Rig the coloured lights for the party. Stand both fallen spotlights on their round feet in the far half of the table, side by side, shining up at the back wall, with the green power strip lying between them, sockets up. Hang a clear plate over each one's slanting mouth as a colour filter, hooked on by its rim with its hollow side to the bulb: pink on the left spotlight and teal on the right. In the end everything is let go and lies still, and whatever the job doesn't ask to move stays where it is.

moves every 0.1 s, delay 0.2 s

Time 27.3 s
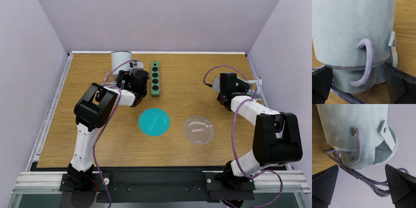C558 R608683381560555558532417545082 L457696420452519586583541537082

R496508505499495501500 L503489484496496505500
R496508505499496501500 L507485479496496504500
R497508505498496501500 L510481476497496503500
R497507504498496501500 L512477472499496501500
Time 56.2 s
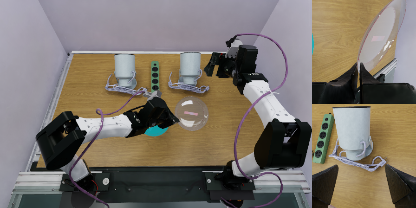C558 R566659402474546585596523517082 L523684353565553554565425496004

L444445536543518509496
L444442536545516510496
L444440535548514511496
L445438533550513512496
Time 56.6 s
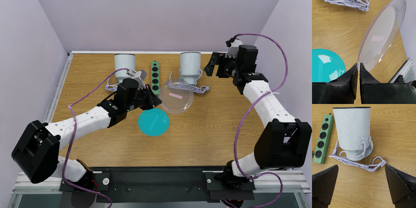C558 R566659402474546585596523517082 L503669369569539562569438462004

L447437531551511514496
L448436529552509516496
L451436527551507518496
L452433526552506520496
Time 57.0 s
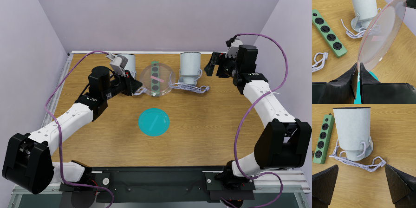C558 R566659402474546585596523517082 L483655382569520570572467438004

L454431527551504521496
L456429528550503522496
L460436530547502522496
L463447533542502522496
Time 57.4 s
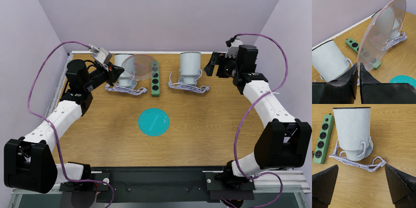C558 R566659402474546585596523517082 L465642392567503574573508433004

L467460536536501520496
L469466538532501519496
L474476541525500515496
L477485543519500511496
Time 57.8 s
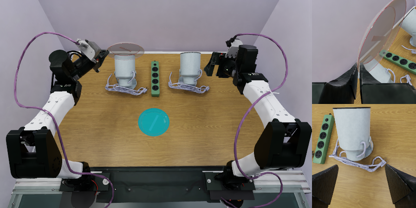C558 R566659402474546585596523517082 L451630404567490573569544443004

L486489529513500507496
L494491515509501504496
L499487503507501502496
L501482499507501501496
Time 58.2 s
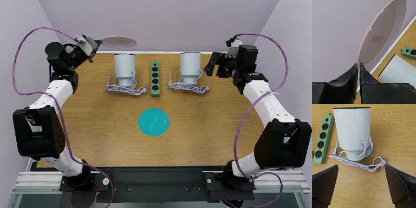C558 R566659402474546585596523517082 L444630416568486572564558451004

L501484500505501500496
L501486500504501500496
L500487500504501500496
L500492500
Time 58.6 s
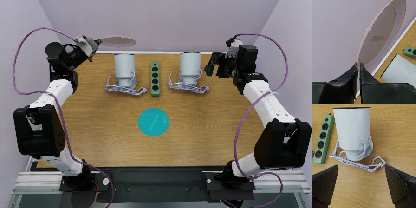C558 R566659402474546585596523517082 L444629416569485571563561452004

hold
L499502501
L499503501
L499503501
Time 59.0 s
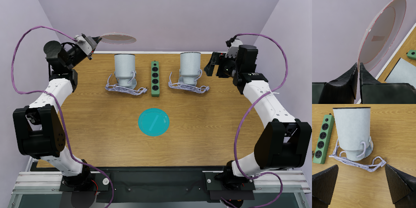C558 R566659402474546585596523517082 L445625416569482570562563454004

L499503501
L500503501
L500503501
L500502501
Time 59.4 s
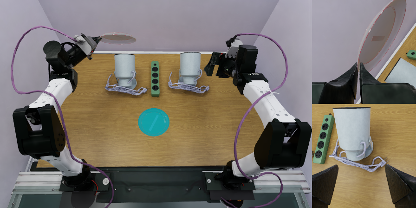C558 R566659402474546585596523517082 L445625416569482570563563454004

L500502501
hold
hold
hold
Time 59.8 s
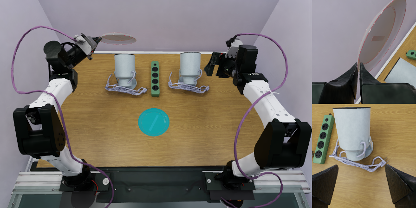C558 R566659402474546585596523517082 L445626416569482570563562453004

L502509512502500500496
L504517523504500499496
L505530534503500499496
L506537537502501498496
L507534533503500499496
L508528529505500499496
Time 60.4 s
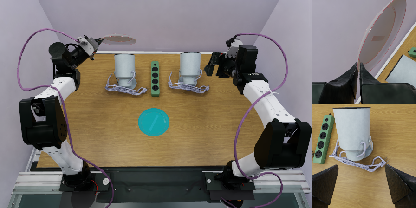C558 R566659402474546585596523517082 L444634424569483570563562453004

L507526525506500500496
L505527524506500500496
L503529522505500500496
L504531521504500500496
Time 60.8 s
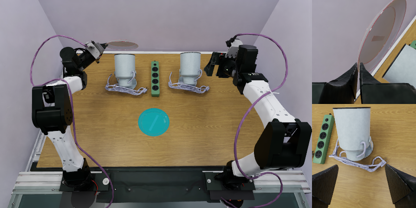C558 R566659402474546585596523517082 L445649434570483570563561451004

L504525515503500500496
L505518510503500500496
L505512504504500500496
L505507502505500500496
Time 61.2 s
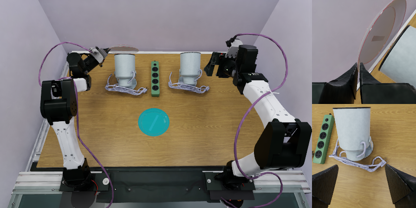C558 R566659402474546585596523517082 L444662440570484570563560451004

L505510501503500500496
L505515501501500499496
L505511501
L505506500
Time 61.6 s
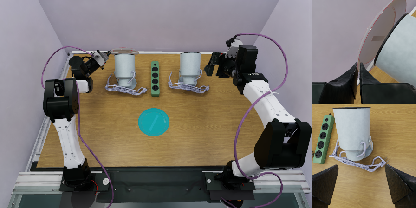C558 R566659402474546585596523517082 L444667441570483570563561451004

L505501499
L505497499
L505497499
L505497499
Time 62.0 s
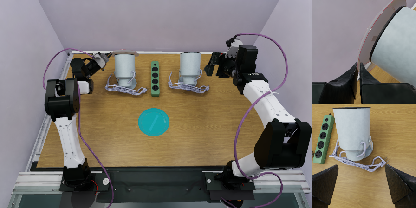C558 R566659402474546585596523517082 L444670441570483570563560451004

L505498499
L504499499
L502500499
L500500500
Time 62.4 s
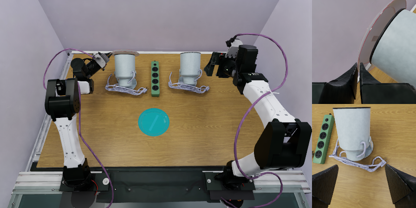C558 R566659402474546585596523517082 L445669441570482569563560452004

hold
hold
hold
hold
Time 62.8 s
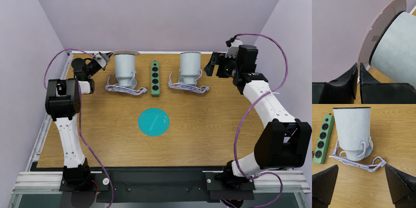C558 R566659402474546585596523517082 L446669441570482569563561452004

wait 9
L499502498
L498503497
L497505496
L497503496
L497502497
L497501497
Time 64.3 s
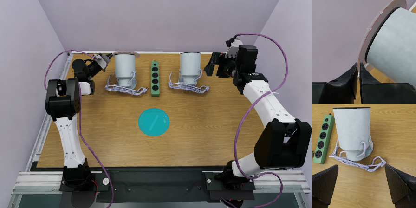C558 R566659402474546585596523517082 L446671440570484570564559451004

L497500498
L497502498
L497502499
L497503499
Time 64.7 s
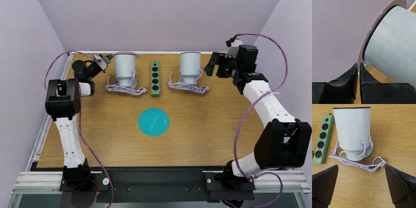C558 R566659402474546585596523517082 L446672440570483570564559451004

L497503499
L497504499
L497504499
L497504500
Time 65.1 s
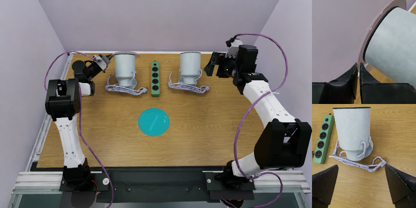C558 R566659402474546585596523517082 L446671440570483570564560451004

L497504500
L498505500
L499504500
hold
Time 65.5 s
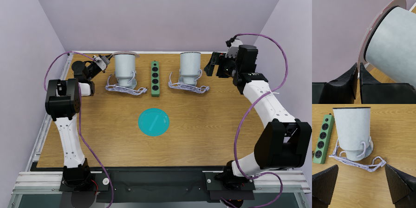C558 R566659402474546585596523517082 L445672440570482570564560452004

L501502500
L501502500
L501502500
L501502500
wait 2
L500501500499500500514
L500501501499500500512
L500501501499500500511
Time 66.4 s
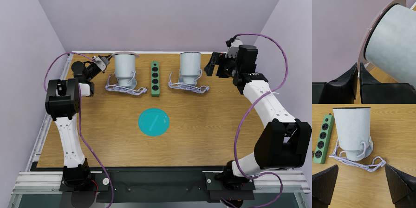C558 R566659402474546585596523517082 L445672439570482569564560452004

hold
hold
hold
L498498499
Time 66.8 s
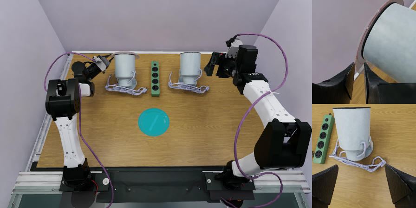C558 R566659402474546585596523517082 L445673439570483569563560451016

L497498498
L497498498
L497498498
L498498498
L499498498
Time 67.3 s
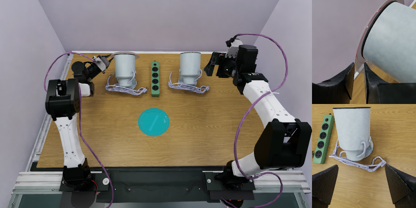C558 R566659402474546585596523517082 L445673439570483569563560451016

L499498498
L499497498
L499496498
L500495499
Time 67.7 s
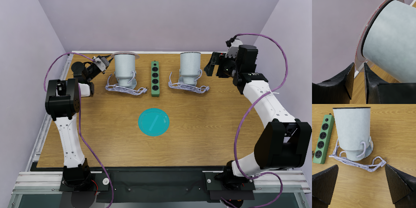C558 R566659402474546585596523517082 L444674439570483569563559450016

L500494499
L501494499
L501495499
L501495500
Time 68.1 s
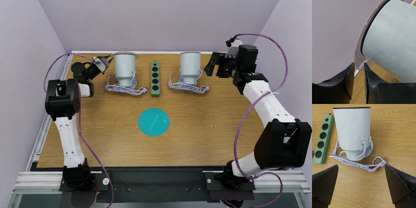C558 R566659402474546585596523517082 L444674439570483570563559451016

L501496500
L501496500
L501496500
L500496500
L500496500
L500497500
L501497500
L501497500
L500497500
L500497500
L500497500
L500497500
L500498500
hold
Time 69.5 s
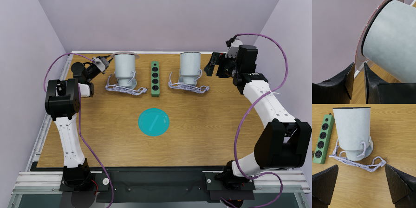C558 R566659402474546585596523517082 L444673439570483569563560451016

hold
hold
hold
R485504474487503509460 L499500498
R470508448475506519460 L498499496
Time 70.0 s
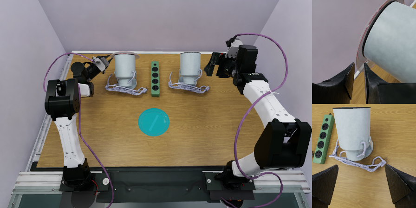C558 R566659402474546585596523517082 L444673439570483569563560451016

R455511434472504525460 L496500494501501501508
R447508430476502527478 L493501491501501501508
R448519433478500527482 L490503488501501501506
R449530436477499527492 L487505485
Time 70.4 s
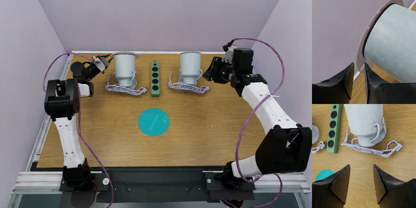C558 R557661391468555577592539510035 L444672438571482569563560451020

R452538439475499526500 L484505482
R453538441476499526500 L481504480500500500500
R455534446479500526500 L477503480499499499540
R457531449480500526500 L474501482498497498540
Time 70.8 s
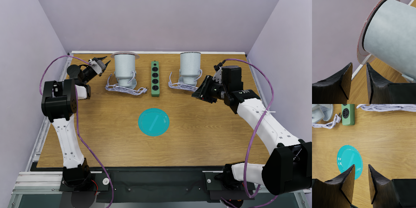C558 R542673371455563563580559498022 L440673434571483569562561451023

R461529456482502525500 L471496486496494497540
R464528461483503524500 L468492490495491496520
R469525473487504521500 L462480492497486494516
R472520484490504518500 L455472493498481492506
